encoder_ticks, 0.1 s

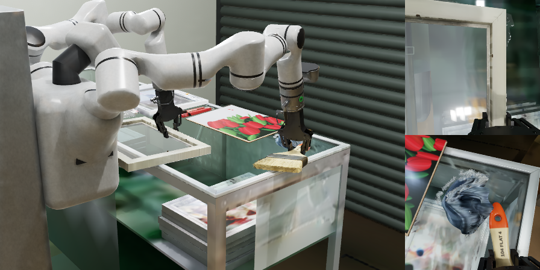R joints 68 67 -121 -51 -95 -80 183, 514 -250 22, 30 10 -95, 32 -95 0, 30. L joints -85 -74 129 92 92 93 16, 350 93 21, 17 -1 -99, 98 -4 17, 32. Camera -479 -1073 494, 60 73 -32, 77 -63 0
2823,2814,667,1468,965,1140,4125,30,1079,1209,3516,3096,3091,3107,2235,32

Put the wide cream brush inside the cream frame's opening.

2823,2814,667,1468,965,1140,4125,7,1067,1191,3525,3022,3105,3100,2285,14
